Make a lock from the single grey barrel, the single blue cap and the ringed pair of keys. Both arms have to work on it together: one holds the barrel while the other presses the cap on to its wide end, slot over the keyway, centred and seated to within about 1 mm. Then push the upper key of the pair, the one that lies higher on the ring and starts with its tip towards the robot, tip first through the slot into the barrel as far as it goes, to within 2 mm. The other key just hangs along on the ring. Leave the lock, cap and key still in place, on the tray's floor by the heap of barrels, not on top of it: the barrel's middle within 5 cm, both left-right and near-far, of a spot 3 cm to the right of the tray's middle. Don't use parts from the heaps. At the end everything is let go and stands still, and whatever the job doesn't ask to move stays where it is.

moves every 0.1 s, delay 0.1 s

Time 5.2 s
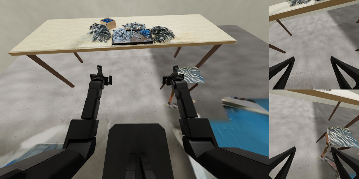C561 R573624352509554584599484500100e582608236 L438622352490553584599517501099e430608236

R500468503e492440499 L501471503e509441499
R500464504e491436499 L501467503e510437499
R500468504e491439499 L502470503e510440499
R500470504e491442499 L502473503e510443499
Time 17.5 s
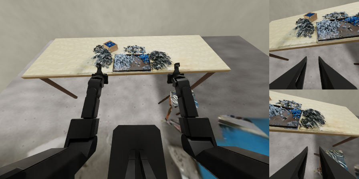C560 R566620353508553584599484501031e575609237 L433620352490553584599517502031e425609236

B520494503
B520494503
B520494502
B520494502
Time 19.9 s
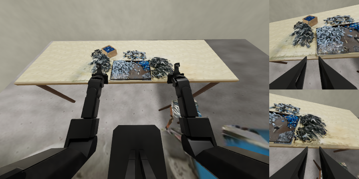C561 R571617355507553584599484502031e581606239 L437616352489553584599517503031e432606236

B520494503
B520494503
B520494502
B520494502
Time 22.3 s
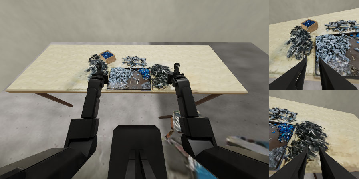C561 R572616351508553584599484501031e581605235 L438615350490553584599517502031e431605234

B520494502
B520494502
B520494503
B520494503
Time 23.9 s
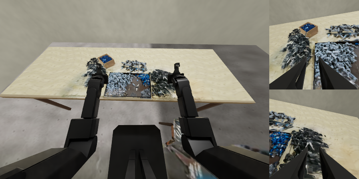C561 R571615352508553584599484500031e579604235 L437614351490553584599517501031e430604235

B520493502
B520493502
B520493503
B520494503
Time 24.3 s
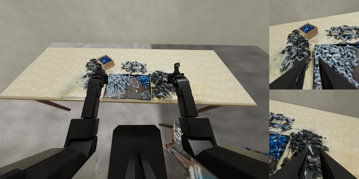C561 R574618350508553584599484501031e583607234 L440617349490553584599517502031e433607233

B520494502
B520494502
B520494502
B520494502
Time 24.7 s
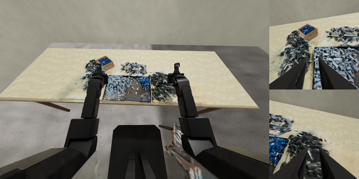C560 R570617353508553584599484501031e579607237 L436617352490553584599517501031e429607236

B520494503
B520494503
B520494503
B520494502
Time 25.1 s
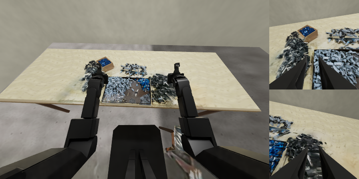C561 R574616347509553584599484500031e582605230 L440616347490553584599517501031e432605230

B520494502
B520494502
B520494502
B520494502
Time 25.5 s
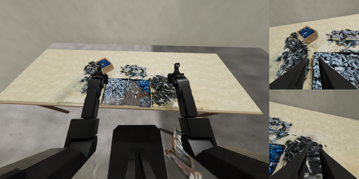C560 R580618351507553584599484502031e590607235 L446618349489553584599517502031e440607233

B520494503
B515495502
B510496501
B506497501
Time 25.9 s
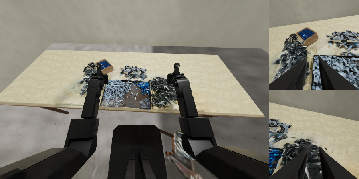C560 R575616350508553584599484501031e584605234 L441615349489553584599517502031e434605232

hold
hold
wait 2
R486502495496498500500 L499501498496503500500
R472506491491495500500 L498503496492507500500
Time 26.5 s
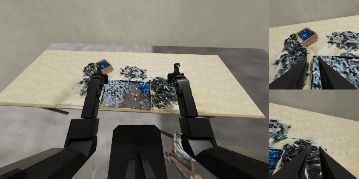C560 R572617347507555583599484502031e582606232 L439617344489554583599516502031e432605228

R465503491492494500500 L494500497493507501500
R461503491493494500500 L492496499493506501500
R459504490492494501500 L496496500492507500500
R462503491492494501500 L494495502494506501500
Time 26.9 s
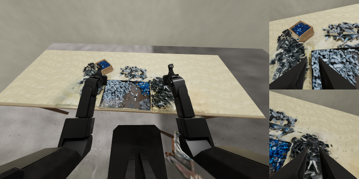C560 R560620342501567574598484512031e579606232 L439619341500566575598514488031e426603229

R463502491492494500500 L493497501493506501500
R462501491492494500500 L495500499491507500500
R462499494493494501500 L493501500492506501500
R461498495493494501500 L492503499491506501500
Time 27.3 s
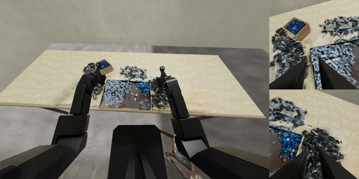C560 R548624337497576565597486520031e575607233 L438619340506573568597512478031e421601232

R462499494492494500500 L495505498490508500500
R463500494493494500500 L494504500491507501500
R462501494493494500500 L493504499491506501500
R463504492491494500500 L496504498490507501500
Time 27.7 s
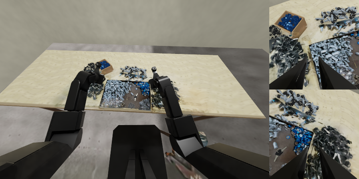C560 R536625333493583555595489529031e569608236 L437620338513581557594508466031e416598235

R464504493492494500500e489497515 L495505498491506501500
R463504493492494500500e490497516 L495504499491507501500
R461505492490493500500 L495505497490508501500
R464505493491494501500 L493504499491506501500
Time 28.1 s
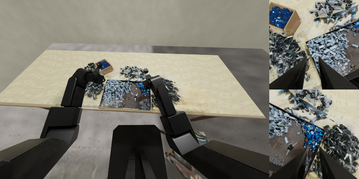C560 R524627328491590544592491537031e564607240 L437622336519588544589503455031e412594239

R459504493491494502500 L494502501495502501500e484486510
R461506491490494500500e487494520 L497502502e485488506
R463506493491494500500e492493521 L496502500
R467511497491492497500 L498499502
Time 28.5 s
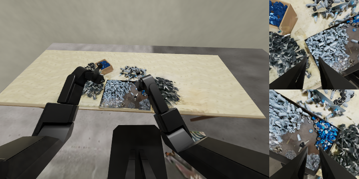C560 R510630324488594530590498544031e558606245 L436623335520591538588501452031e408591242

R470516499490493497500 L499499502
R469516499491493498500 L499499502
R476515501493494498500e496489526 Le490490504
R484514502494496497500e503489527 Le488489503
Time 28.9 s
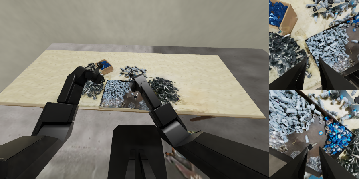C560 R500636322488598518586501552031e554604252 L436623336521590538588500452031e407590242

R493512506497496494500 L496500499
R496512504497497496500
R494510501496497498500 L502499501
R493506502497497499500e504491518 L502499501
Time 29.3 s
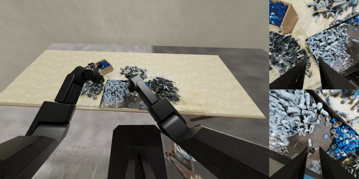C560 R497640323492599512583500555031e554601259 L435623336519591537587501452031e404588243

R491503503498498499500e504489520 Le491491503
R497504506500497496500 Le490490503
R500508504498498497500 L497500498
R499506501498499498500 L498498500
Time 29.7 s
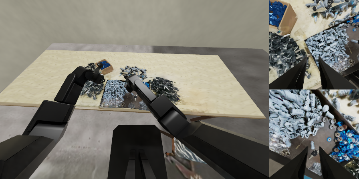C560 R493642324492599510582501557031e554599264 L436623336520591537587501451031e403586243

R498501502e503493512 L501498501
R498498503e504493511
R503498505501498498500
R504500504
